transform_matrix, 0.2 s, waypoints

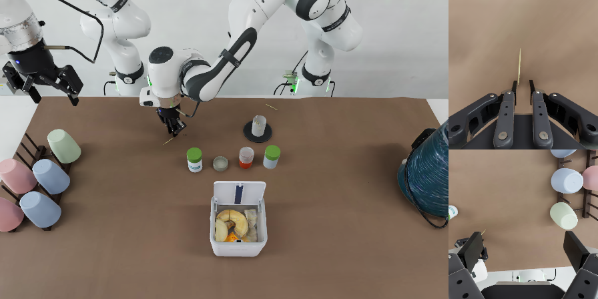R 541 -407 372, 1 0 -100, -9 -100 0, 88. L 341 -191 24, -2 -1 -100, -68 -73 2, 21. Camera 1058 -30 889, -59 3 -81, 1 100 2
right matrix: 0.996 -0.090 0.006 0.541 -0.090 -0.996 0.003 -0.407 0.005 -0.004 -1.000 0.372; gripper: 0.088
left matrix: 0.734 -0.679 -0.017 0.341 -0.679 -0.734 -0.013 -0.191 -0.004 0.022 -1.000 0.024; gripper: 0.021

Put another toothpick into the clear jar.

left matrix: 0.722 -0.692 -0.001 0.349 -0.692 -0.722 0.002 -0.189 -0.003 -0.001 -1.000 0.020
